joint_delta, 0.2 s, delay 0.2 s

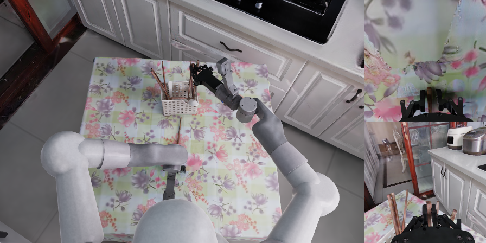R joints 66 35 -74 -70 75 0 11, 675 -31 272, 70 71 -8, 70 -71 -7, 7. L joints -94 15 122 -99 11 -9 -57, 350 34 11, 8 0 -100, 7 100 0, 19. Camera 39 1 1243, 40 0 -92, 2 -100 1

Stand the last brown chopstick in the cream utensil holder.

R499497498505497498502493 L504499502503502499504499
